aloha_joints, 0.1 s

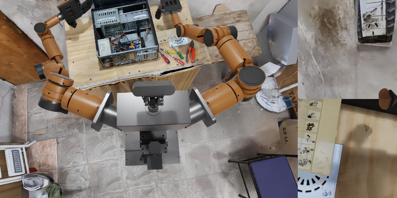R joints -11 84 108 30 3 -44 -12, 759 -103 119, 8 27 -96, -91 40 4, 150, tips -94 -46 167, -184 -207 116, -160 -231 111, -37 -91 42, -18 -109 36. L joints -111 -49 -128 52 -106 -78 -21, 772 541 186, 76 47 -45, 65 -56 51, 151, tips -93 46 167, -183 208 115, -158 231 113, -36 90 44, -18 109 35. Camera -262 22 1280, 27 0 -96, -4 -100 -1
[-1.940, -0.856, -2.237, 0.899, -1.858, -1.362, -0.370, 1.00, -0.093, 0.046, 0.167, -0.183, 0.208, 0.115, -0.158, 0.231, 0.113, -0.036, 0.090, 0.044, -0.018, 0.109, 0.035, -0.196, 1.467, 1.885, 0.516, 0.059, -0.760, -0.206, 1.00, -0.094, -0.046, 0.167, -0.184, -0.207, 0.116, -0.160, -0.231, 0.111, -0.037, -0.091, 0.042, -0.018, -0.109, 0.036]

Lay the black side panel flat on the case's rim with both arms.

[-1.957, -0.891, -2.214, 0.937, -1.834, -1.326, -0.388, 1.00, -0.094, 0.046, 0.167, -0.183, 0.207, 0.115, -0.159, 0.231, 0.112, -0.036, 0.090, 0.044, -0.019, 0.110, 0.035, -0.196, 1.467, 1.885, 0.516, 0.059, -0.760, -0.205, 1.00, -0.094, -0.046, 0.167, -0.184, -0.207, 0.116, -0.160, -0.231, 0.112, -0.038, -0.091, 0.042, -0.019, -0.109, 0.036]
